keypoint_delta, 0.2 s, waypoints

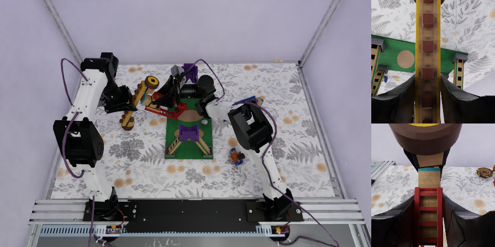R -127 744 554, -97 -17 -15, -16 6 98, 31. L -219 774 537, 13 99 4, -26 -1 97, 31. Camera 944, -1 86 51, 100 1 0

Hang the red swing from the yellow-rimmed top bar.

R495493502495502532506498471 L500500500508500470492500530
